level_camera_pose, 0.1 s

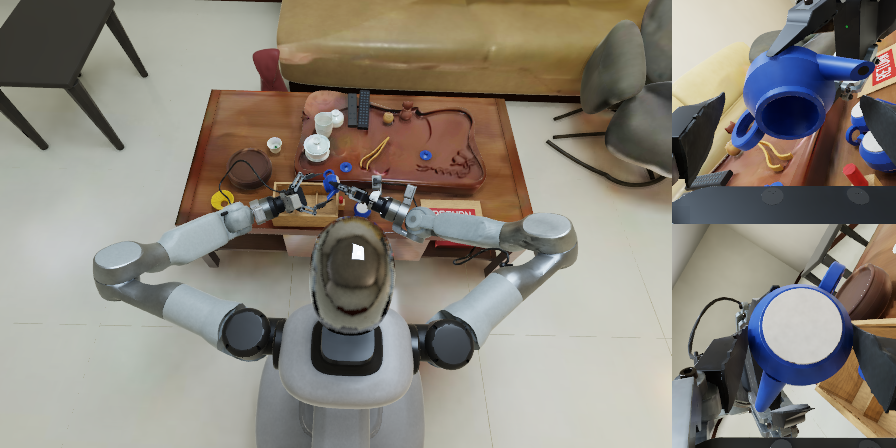R 0 975 656, -90 -4 44, 20 86 47, 62. L -21 977 649, 92 -4 38, 33 62 -71, 84. Camera 1176, 1 88 47, 100 -1 0
R500744414410496544520586547062 L495744412592496538533562429084

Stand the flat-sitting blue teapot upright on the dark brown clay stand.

R500744414410496544520586548050 L496744413592496538533562429085
